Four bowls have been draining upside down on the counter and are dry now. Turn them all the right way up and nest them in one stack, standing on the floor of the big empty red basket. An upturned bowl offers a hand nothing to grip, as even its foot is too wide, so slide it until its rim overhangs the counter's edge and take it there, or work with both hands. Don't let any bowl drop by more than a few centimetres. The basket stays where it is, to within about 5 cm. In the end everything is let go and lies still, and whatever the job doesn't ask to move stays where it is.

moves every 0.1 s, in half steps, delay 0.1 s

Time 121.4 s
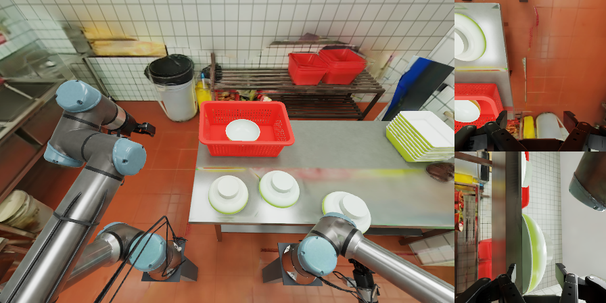C551 R656732294499458591499409458065 L416626371500588547400499502087

hold
hold
hold
hold
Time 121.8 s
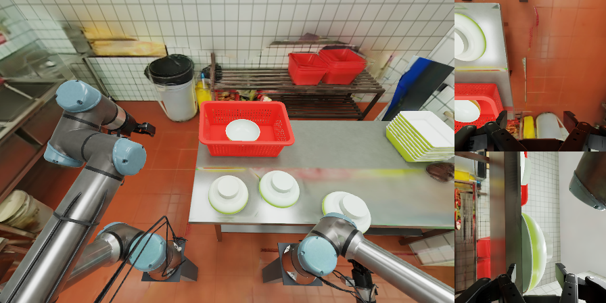C551 R656732294501457590500410457065 L416626371500588547400499502087

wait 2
R499484522
R497468544
R499458560
R500450568
R500454564
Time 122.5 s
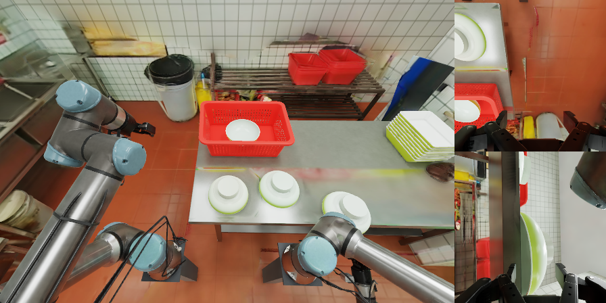C551 R656729299500458591500409458065 L416626371500588547400499502087

R500458558
R500470540
R499480526
R501488515
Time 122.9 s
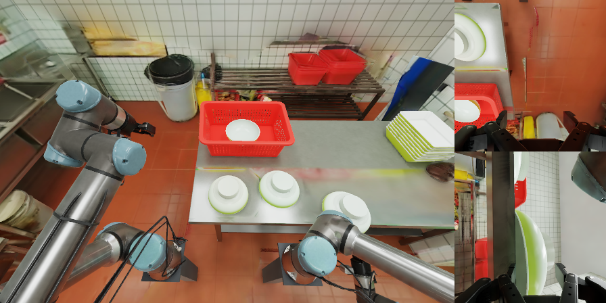C551 R656724306500458591500409458065 L416626371500588547400499502087

R500494506
R501496504
hold
hold
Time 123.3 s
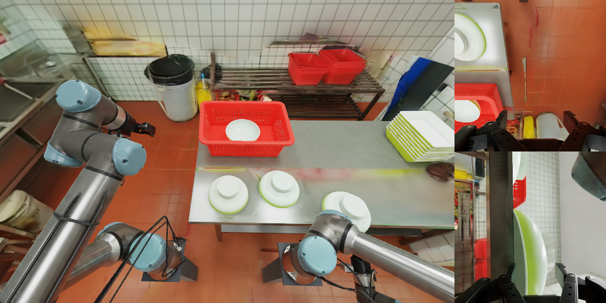C551 R656723307500458591500409458065 L416626371500588547400499502087

hold
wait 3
R499500498498498501460
R499500498498498501460
R499498498498498501460
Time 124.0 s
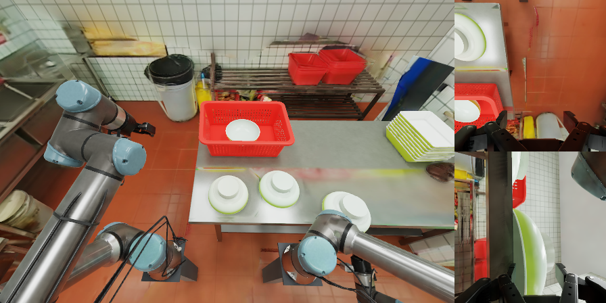C551 R656723307500458591500409458065 L416626371500588547400499502087

hold
R498494501500500500460
R498490501500500500460
R499474503500500500472
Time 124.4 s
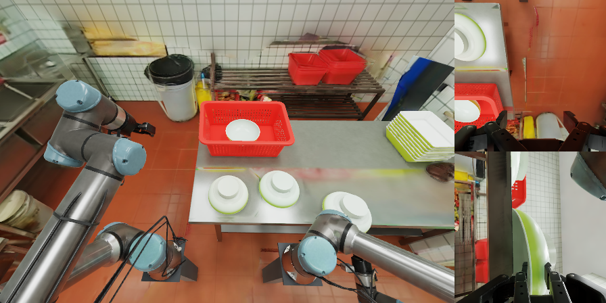C551 R656723307500458591500409458026 L416626371500588547400499502087

R501458502500500500475
R500434504500500500475
R501416508500500500476
R501398515500500500477
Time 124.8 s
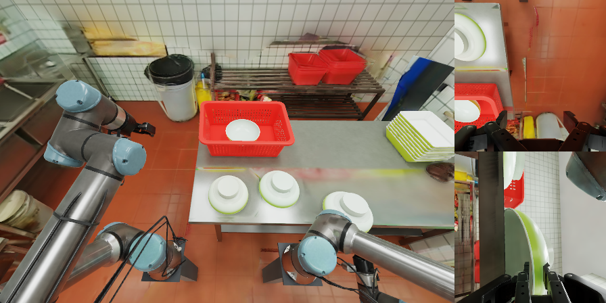C551 R656717307499458591500409458021 L416626371500588547400499502087

R501388521500502500480
R500386528502502499481
R499388532502502499484
R500396534502500499486
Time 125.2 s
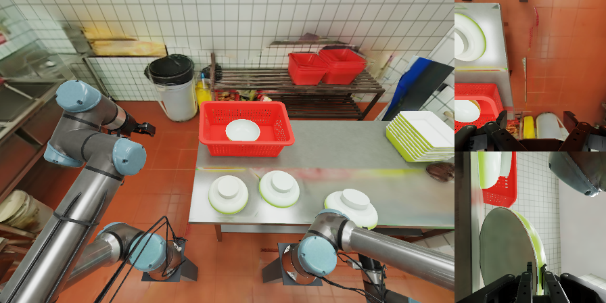C551 R656704309500458591500409458012 L416626371500588547400499502087

R499402537500500500488
R499410539500500500490
R500414540500500500492
R500420545500500500493
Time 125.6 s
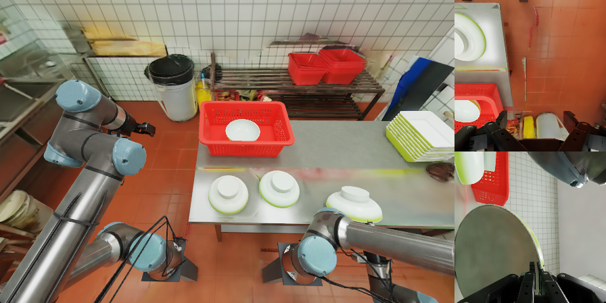C551 R656692314500458591500409458005 L416626371500588547400499502087

R500424547500500500495
R489414574500494489500
R480406601500486477500
R470396626500480466496
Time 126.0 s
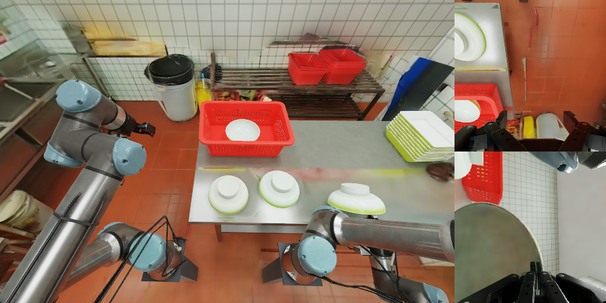C551 R655683321497458591499409458004 L416626371500588547400499502087

R465392641499474458496
R471416611500480466496
R468414616499478464496
R467410619501476461496
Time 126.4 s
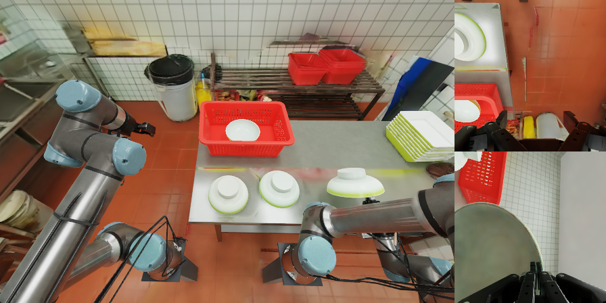C551 R651671336482460590488410458004 L416626371500588547400499502087

R464402633499474458496
R461394642500472453496
R467416612499478464496
R466414617499478464496
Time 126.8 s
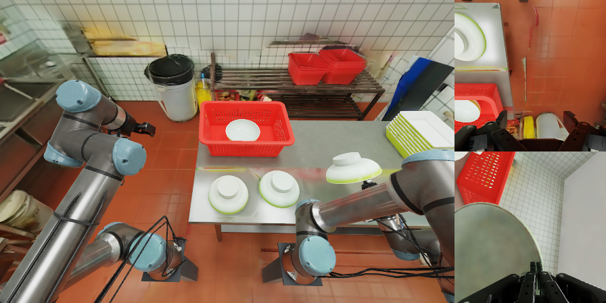C551 R648660351466465587478413456004 L416626371500588547400499502087

R465412619501478461496
R464402633499474458496
R461394642500472453496
R469416612499478464496
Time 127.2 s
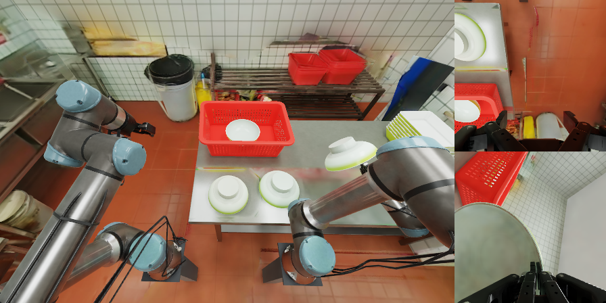C551 R644649365453472584468417454004 L416626371500588547400499502087

R468414616499478464496
R467412619501478461496
R468412621501476461496
R468412621501476461496
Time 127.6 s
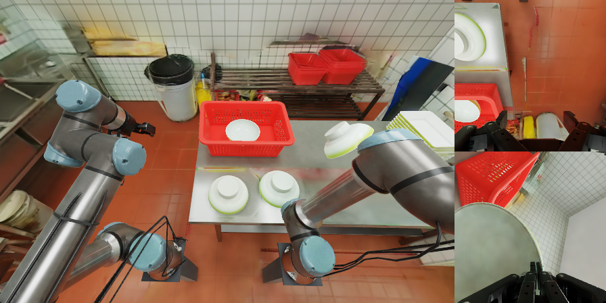C551 R640639380441481578460423451004 L416626371500588547400499502087

R472424602500480466496
R475438584500484472496
R485458557500490483496
R490474536500494489496
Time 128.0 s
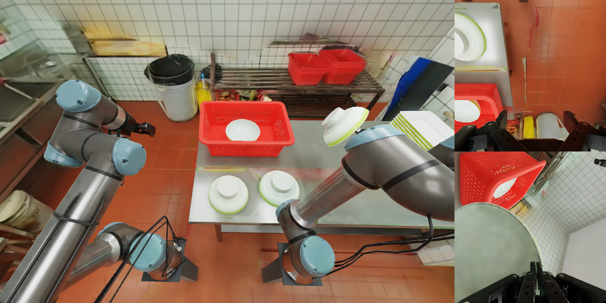C551 R637630391433489573454429447004 L416626371500588547400499502087

R494486519500496494496
R499494509
R500498504
hold
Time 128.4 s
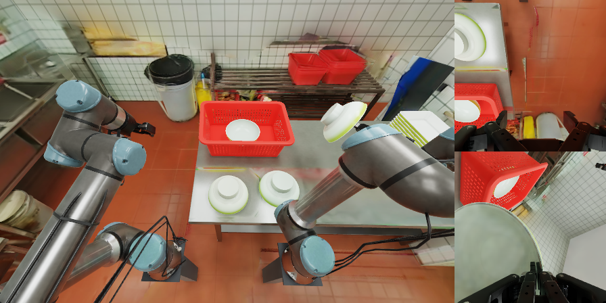C551 R636628393431491572453430447004 L416626371500588547400499502087

hold
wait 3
R494502502503498497496
R474506512511486483496
R446512526524470466496
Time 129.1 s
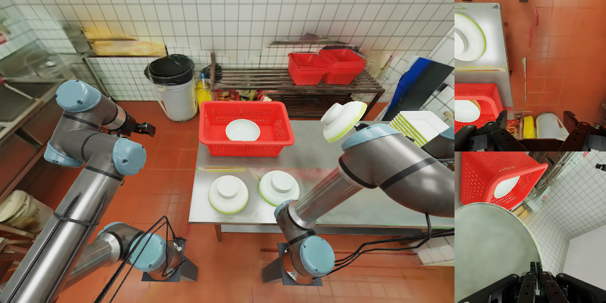C551 R636629394431491572453430446004 L416626371500588547400499502087

R411520541541448442496
R376534556560426420496
R348552569579406403496
R331570579598386391496
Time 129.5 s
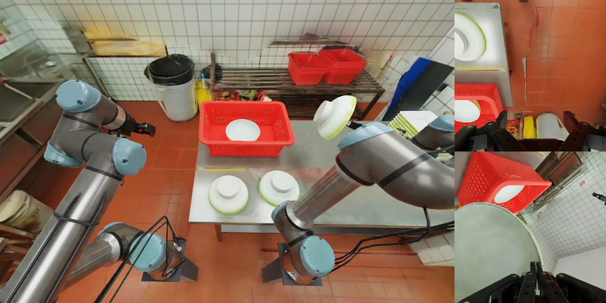C551 R624631399415500553453455424004 L416626371500588547400499502087

R321588594615370385496
R319602611629354382496
R319608635637344386496
R322604659643336392496
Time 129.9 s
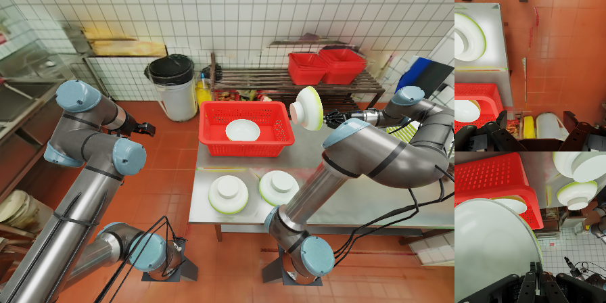C551 R603642411405531508496513401004 L416626371500588547400499502087

R365578631609372419496
R363564649607372426496
R355546662605374432496
R338530679607372433496
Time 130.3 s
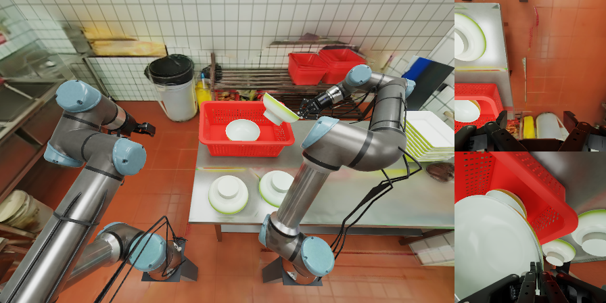C551 R585652428427566482559546434004 L416626371500588547400499502087

R368518645583400448496
R360502646578406452496
R364490633570416459496
R368484621563424464496
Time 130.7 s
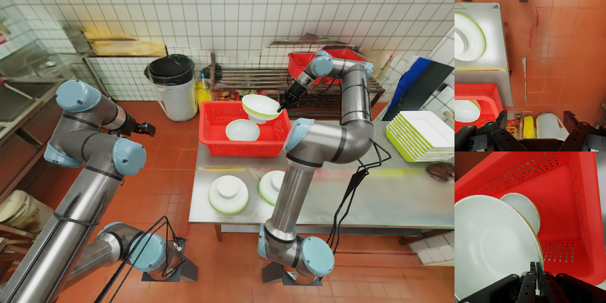C551 R568654446453587484588544485004 L416626371500588547400499502087

R390482596551440471496
R424484564535460481496
R454490536521476488496
R475494520511488494496
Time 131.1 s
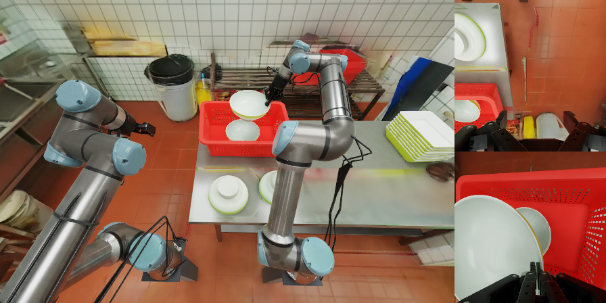C551 R556653457467594492593534514004 L416626371500588547400499502087

R488496509506494498496
R495498504
hold
hold
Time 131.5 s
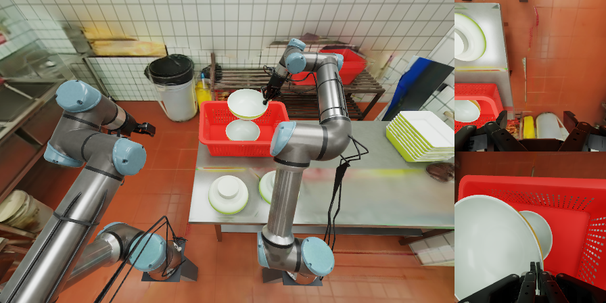C551 R554652458468594494593533517004 L416626371500588547400499502087

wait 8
R500556513497498497496
R494680530490490495496
R488802536483484494496
R486780531483484494496
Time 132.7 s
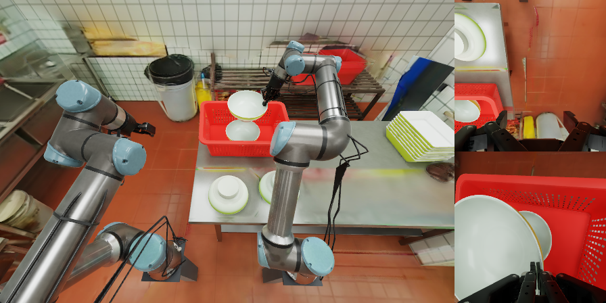C551 R554663460469595491593532519004 L416626371500588547400499502087

R488718519488488496496
R488690507488488496496
R492628501493492498496
R494588500495494498496
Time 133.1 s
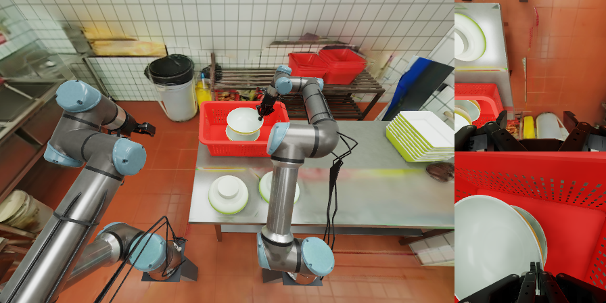C551 R553691463471594484592532522004 L416626371500588547400499502087

R496554500
R496530500
R498518501
R498510501
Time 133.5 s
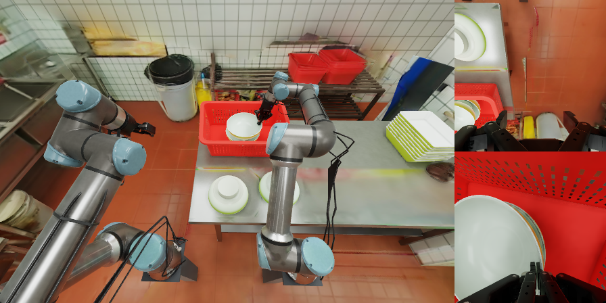C551 R552696463472594483592531522004 L416626371500588547400499502087

R498508501
hold
hold
hold
